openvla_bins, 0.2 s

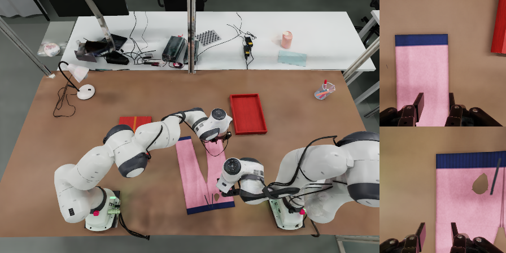R 226 314 1154, 14 42 90, -98 19 6, 40. L 186 92 1269, 14 43 89, 98 -20 -6, 40. Camera 1271, 0 -45 -89

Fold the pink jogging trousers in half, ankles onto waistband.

131 135 136 128 128 127 117 132 134 135 128 128 128 116
